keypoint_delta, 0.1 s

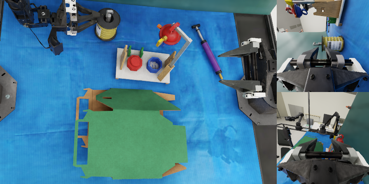R 350 582 265, -100 2 -6, -6 -17 98, 56. L 26 801 504, 99 1 13, -1 100 0, 22. Camera 892, 20 93 30, 98 -21 0

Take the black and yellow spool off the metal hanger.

R500500500500500500500500500 L500500500500478500500522500
